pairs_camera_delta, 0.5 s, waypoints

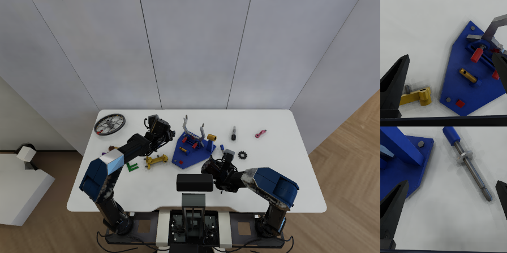R 151 167 969, 12 -33 94, 93 36 1, 96. L -122 38 942, 15 -15 98, 96 -21 -18, 95. Camera 951, -1 -57 -82

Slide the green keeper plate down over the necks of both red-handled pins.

R: position x=+89 y=-115 z=+84 rotation rx=-7.0 ry=+6.2 rz=-11.0 grip=+1 | L: position x=-63 y=+30 z=+1 rotation rx=-15.5 ry=+1.3 rz=-31.0 grip=+2
